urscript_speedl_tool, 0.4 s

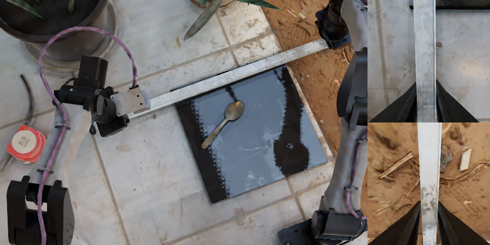R 377 1090 493, 16 99 2, 37 -4 -93, 29. L -148 1085 289, 31 94 11, 37 -1 -93, 26. Camera 1103, 0 97 24, 100 0 0

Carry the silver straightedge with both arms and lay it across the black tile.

speedl(in_tool([-0.002, 0.021, -0.116, -0.01, 0.00, 0.00]), a=5) # right
rq_move(255) # right
speedl(in_tool([0.016, 0.022, -0.129, 0.00, 0.00, 0.00]), a=5) # left
rq_move(255) # left
